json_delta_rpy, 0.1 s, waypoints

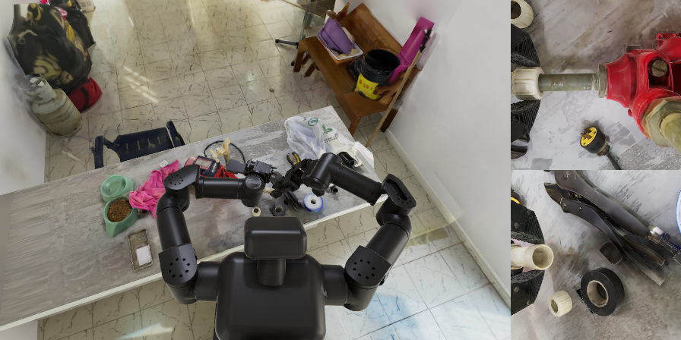R 451 -16 66, 2 59 -81, -95 26 17, 31. L 471 55 59, 21 7 -98, 94 -28 18, 37. Camera -148 25 1228, 52 3 -85, 3 -100 -1

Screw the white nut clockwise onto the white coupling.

{"right": {"position": {"x": -0.1, "y": -0.6, "z": -0.5}, "rotation": {"roll": 0.5, "pitch": 0.0, "yaw": 0.1}, "grip": 0.00}, "left": {"position": {"x": -2.6, "y": -1.7, "z": -0.1}, "rotation": {"roll": -4.6, "pitch": -14.6, "yaw": -0.1}, "grip": 0.00}}
